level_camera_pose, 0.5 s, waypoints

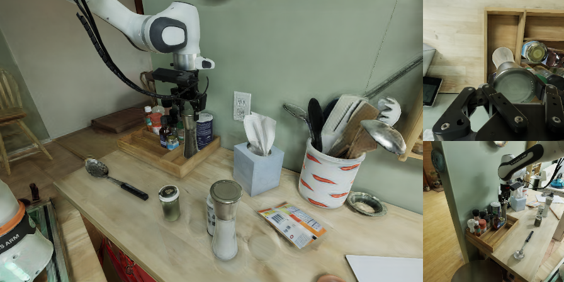R -89 297 701, -4 100 0, -83 -3 55, 62. Camera 478, -1 50 87, 100 2 0
R478574425496600500417497555062

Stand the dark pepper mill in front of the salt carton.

R478574425500600500417500556023
